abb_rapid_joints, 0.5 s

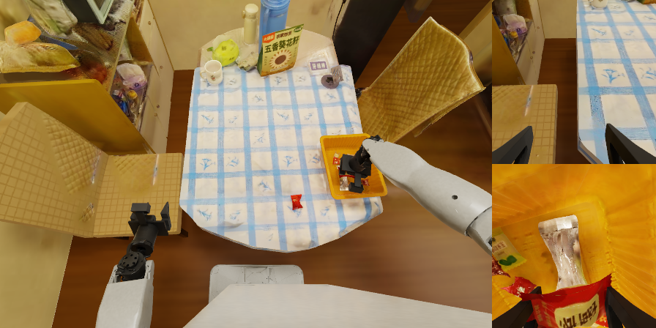R joints -27 -44 59 69 72 45 43, 509 -338 68, 0 0 -100, 21 98 0, 51. L joints -40 7 11 -108 10 7 8, 348 344 188, 89 0 -47, 0 -100 0, 61. Torso joints -89. Base. Head 0 66. Camera 161 59 959, 40 0 -92, 0 -100 0
T_ROB_R: MoveAbsJ [-26.8,-44.2,59.4,69.2,71.6,44.5,42.9], vmax, fine, tool0;
T_ROB_R: g_MoveTo 51.2;
T_ROB_L: MoveAbsJ [-40.0,7.3,11.4,-107.8,9.5,6.9,8.4], vmax, fine, tool0;
T_ROB_L: g_MoveTo 61.0;
Set_torso [-89.2];
Set_base [0.0,0.0,0.0];
Set_head [0.0,66.4];

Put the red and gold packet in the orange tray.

T_ROB_R: MoveAbsJ [-29.8,-44.2,65.5,66.3,71.0,42.9,39.5], vmax, fine, tool0;
T_ROB_R: g_MoveTo 48.1;
Set_base [-0.1,-0.2,0.0];
Set_head [0.0,66.5];
